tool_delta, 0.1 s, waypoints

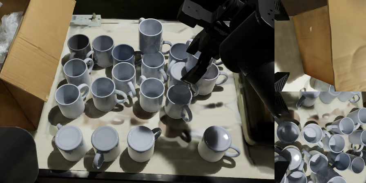R 137 649 494, -36 93 9, 25 0 97, 102. L -535 725 271, 24 58 78, 96 -3 -28, 108. Camera 862, -1 84 54, 100 1 0

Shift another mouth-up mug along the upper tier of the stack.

R451600485500496502499
